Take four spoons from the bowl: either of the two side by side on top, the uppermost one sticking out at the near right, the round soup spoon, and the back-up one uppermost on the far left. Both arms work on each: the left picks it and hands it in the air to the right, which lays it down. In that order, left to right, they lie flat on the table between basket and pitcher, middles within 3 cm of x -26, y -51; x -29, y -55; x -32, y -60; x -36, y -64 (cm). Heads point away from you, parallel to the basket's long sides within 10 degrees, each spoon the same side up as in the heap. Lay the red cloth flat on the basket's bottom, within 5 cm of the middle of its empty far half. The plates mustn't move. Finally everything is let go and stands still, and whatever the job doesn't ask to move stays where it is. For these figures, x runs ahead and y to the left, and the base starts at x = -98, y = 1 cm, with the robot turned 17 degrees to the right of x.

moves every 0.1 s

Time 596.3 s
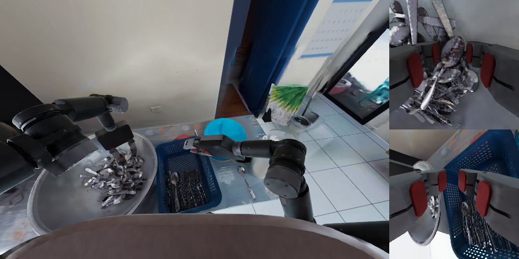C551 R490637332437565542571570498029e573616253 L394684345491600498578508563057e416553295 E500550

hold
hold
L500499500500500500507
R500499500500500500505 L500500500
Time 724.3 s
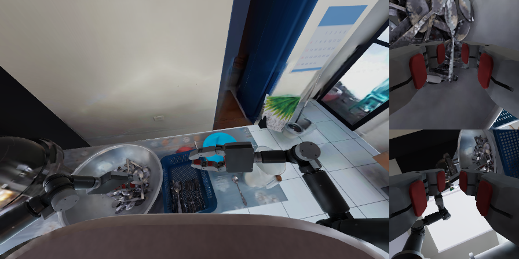C551 R494639319403522508518592466035e603618252 L408711314530592526587463533038e354607231 E500550

hold
L500499500500500500507
hold
R500499500500500500506
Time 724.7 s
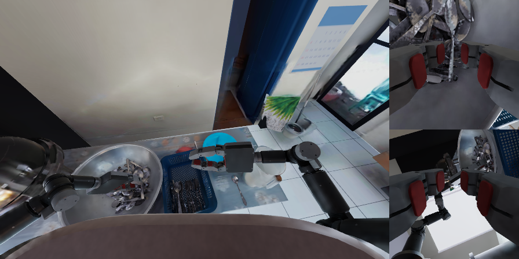C551 R494639319403522508518592466035e603618252 L408711314530592526587463533041e354607231 E500550

L500500499500500500506
hold
hold
L500500500500500500508
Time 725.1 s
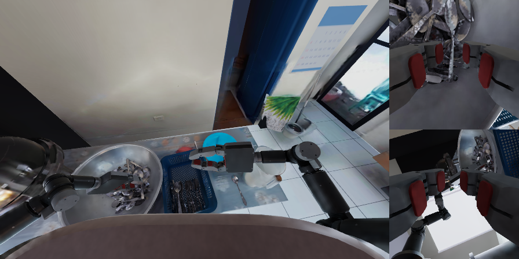C551 R494639319403522508518592466032e603618252 L408711314530592526587463533042e354607231 E500550

hold
R500500500500500500506
L499499500500500500509
hold
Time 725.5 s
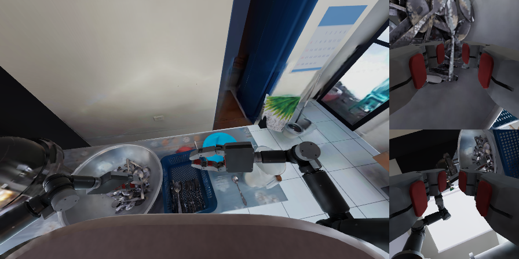C551 R494639319403522508518592466033e603618252 L407711314529592526587463533037e354607231 E500550

R500500500500500500505
L500500500500500500508
hold
hold
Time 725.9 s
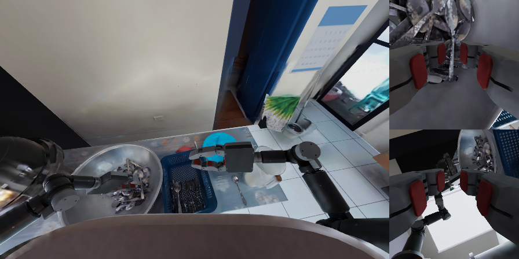C551 R494639319403522508518592466036e603618252 L407711314529592526587463533039e354607231 E500550

L500500500500500500508
hold
hold
L500499500500500500507
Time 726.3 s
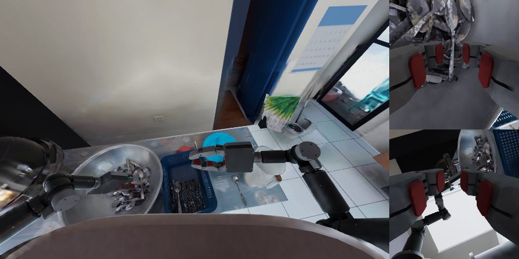C551 R494639319403522508518592466036e603618252 L407711314529592526587463533043e354607231 E500550

hold
hold
R500499500500500500505 L500500500500500500506
R499499500
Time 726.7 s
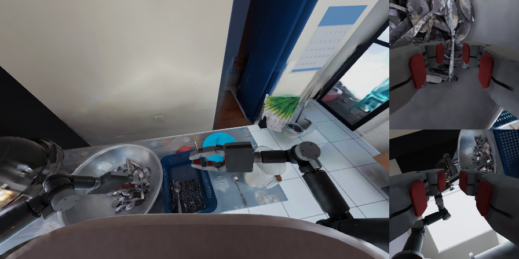C551 R494639319403522508518592466032e603618252 L407711314529592526587463533042e354607231 E500550

hold
R500500500500500500506 L500499500500500500506
hold
hold
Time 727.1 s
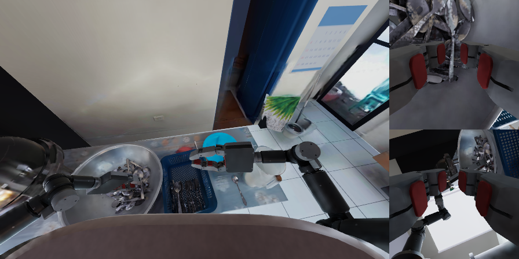C551 R494639319403522508518592466033e603618252 L407711314529592526587463533038e354607231 E500550

R500499500500500500506 L500500500500500500506
hold
hold
L500500500500500500505
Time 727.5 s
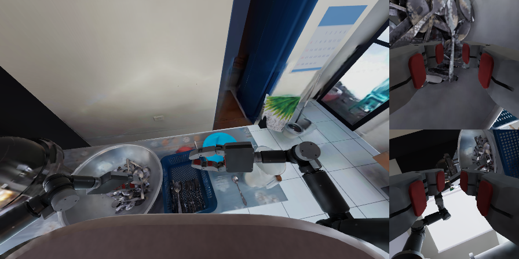C551 R494639319403522508518592466036e603618252 L407711314529592526587463533043e354607231 E500550

hold
hold
hold
R500500500500500500505 L500499500500500500505
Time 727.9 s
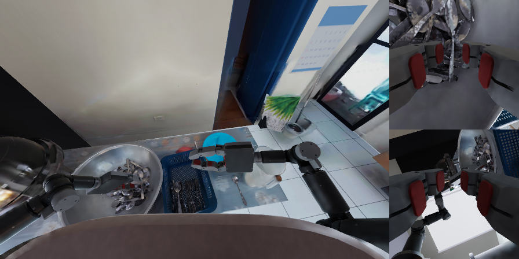C551 R494639319403522508518592466035e603618252 L407711314529592526587463533040e354607231 E500550

hold
hold
R500500500500500500507 L500500500500500500506
hold
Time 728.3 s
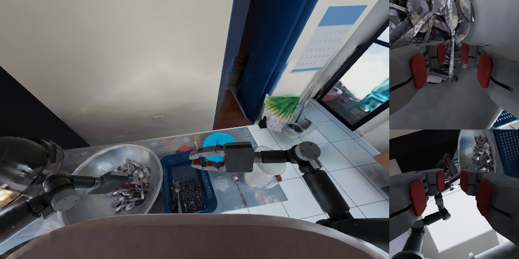C551 R494639319403522508518592466036e603618252 L407711314529592526587463533037e354607231 E500550

hold
L500499500500500500507
L502500499499500507494
L504502498498500513500
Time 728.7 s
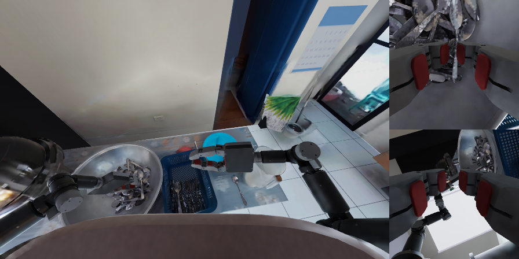C551 R494638319403522508518592466032e603618252 L407712313522594525589470534030e357609233 E500550

L506500501499501508511
L507499501499501507500
L504501499499500511500
L508501500499501509510
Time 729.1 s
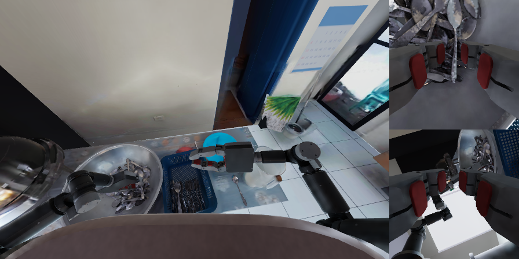C551 R494638319403522508518593466030e603618252 L409712313510597523592482534038e365614238 E500550

R500499500500500500506 L507500500499501508500
L504500500499500509500
L506500500499500508508
R500500500500500500505 L505500500499501506500
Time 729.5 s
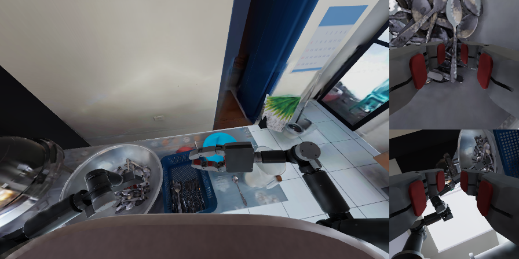C551 R494638319403522508518593466036e603618252 L411713313497598521594496533032e375618244 E500550

L504500500499501506500
L504500500499500506506
L504500500499500506500
L504500500499500506500e526505503
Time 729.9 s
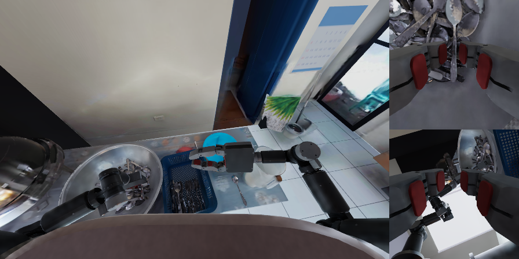C551 R494638319403522508518593466033e603618252 L412713313488597520594505533031e382619248 E500550

L504500500499500506505e528505501
L504500499499500503506
L502500500499500504500
L502501500499500506500
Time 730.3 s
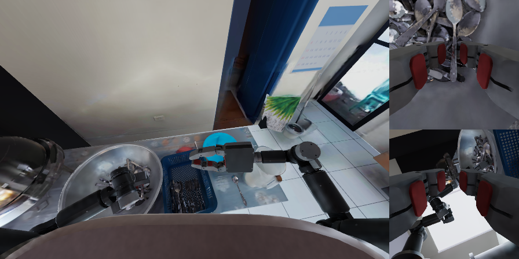C551 R494638319403522508518593466032e603618252 L412713312482597518594512533033e390620249 E500550

L504500500500500506506e524501500
R500500500500500500506 L503500500500500506500e525501498
L504501498499500505500
L503500499499500503507
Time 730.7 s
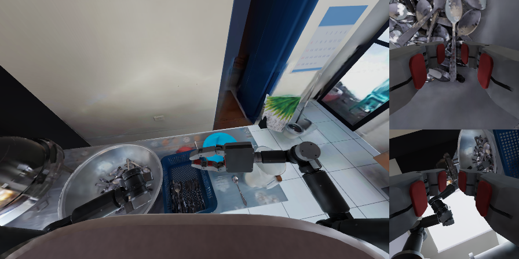C551 R494639319403522508518593467032e603618252 L413714312473595518592521532036e399620250 E500550

R500499500499500500506
Le506500496
L500500500500500500509e505501496
R500500500500500500506
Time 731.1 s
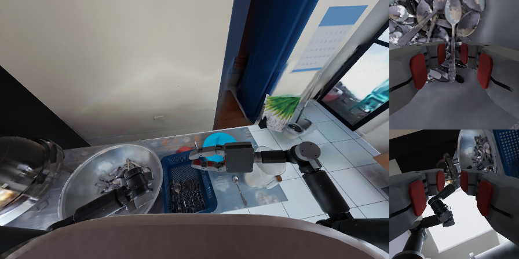C551 R494639319403522508518592466036e603618252 L413713313472594518592521532031e401620250 E500550

hold
L499499500500500500508
hold
hold
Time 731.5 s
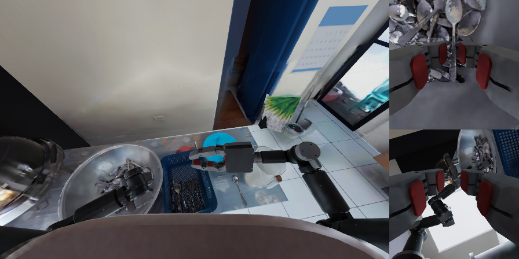C551 R494639319403522508518592466036e603618252 L413713312472594518592521532032e401620250 E500550

L500500501500500500506
hold
R500499500500500500505
L500499500500500500506
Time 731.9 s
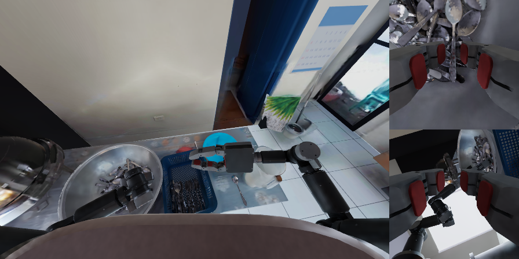C551 R494639319403522508518592466033e603618252 L413714312472594517592521532036e401620250 E500550

L500499500500500500506
hold
hold
L500500500500500500506
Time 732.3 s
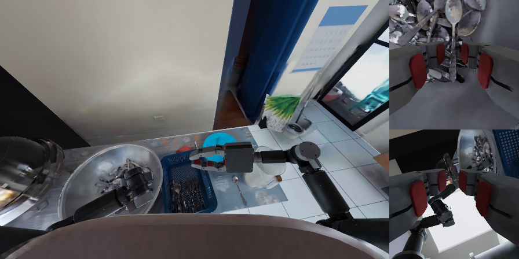C551 R494639319403522508518592466032e603618252 L413714312472594517592521532036e401620250 E500550

hold
hold
L500499500500500500510
hold
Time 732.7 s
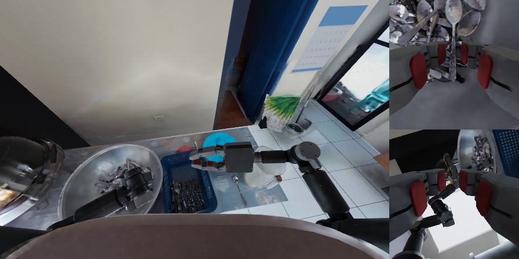C551 R494639319403522508518592466034e603618252 L413714312472594517592521532030e401620250 E500550

R500500500500500500506
L500500500500500500509
hold
hold
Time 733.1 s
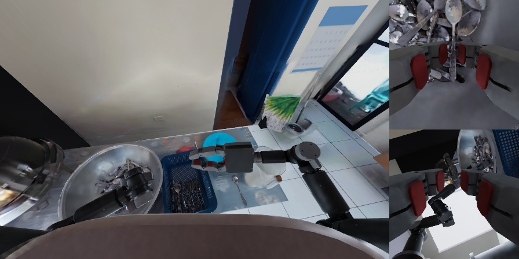C551 R494639319403522508518592466037e603618252 L413714312472594517592521532026e401620250 E500550

L500499500500500500507
hold
R500499500500500500505
L500500500500500500505
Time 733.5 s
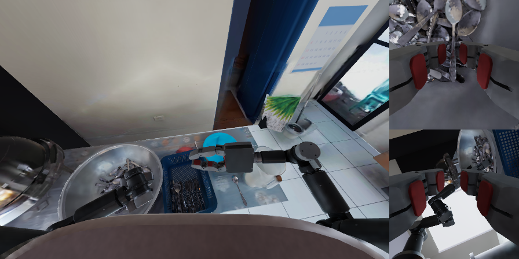C551 R494639319403522508518592466037e603618252 L413714312472594517592521532032e401620250 E500550

L500500500500500500506
hold
L500499500500500500505
L500500500500500500505
